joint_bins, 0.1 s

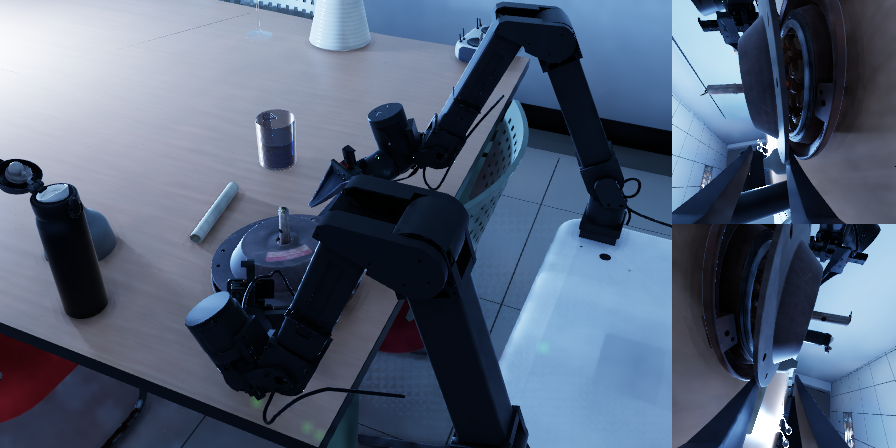R joints 19 116 50 49 -42 -108, 416 -36 78, 43 87 -25, 5 26 97, 36. L joints 4 109 41 40 59 120, 402 190 78, 52 -82 -24, -7 24 -97, 36. Camera -35 769 734, 37 -71 -60, -89 -46 0

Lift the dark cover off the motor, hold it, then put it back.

128 127 127 128 128 129 30 128 128 128 127 129 129 27
